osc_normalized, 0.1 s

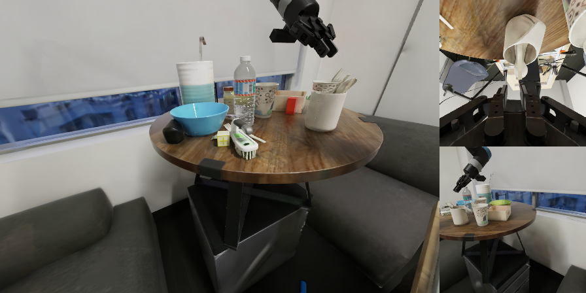R 479 6 202, -72 18 -67, -23 -97 -2, 23. Camera 276 481 178, 73 -50 -47, -59 -81 -5

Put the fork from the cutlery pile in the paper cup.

[0.019, 0.109, -0.050, -0.016, -0.152, 0.032, 0.55]
